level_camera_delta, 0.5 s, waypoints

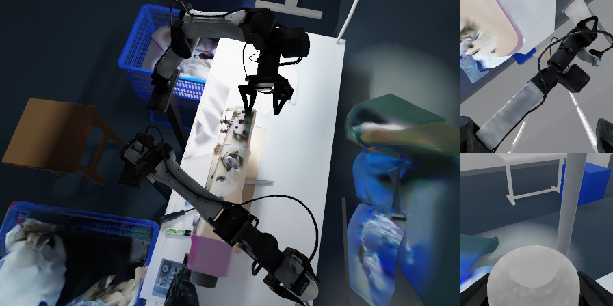R 182 766 -57, 76 22 -61, -63 0 -78, 60. L 86 706 388, -14 34 -93, 75 -58 -32, 91. Camera 1064, 0 94 35, 100 0 0

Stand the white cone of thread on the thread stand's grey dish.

R498499501500500500526 L500500500500500500501
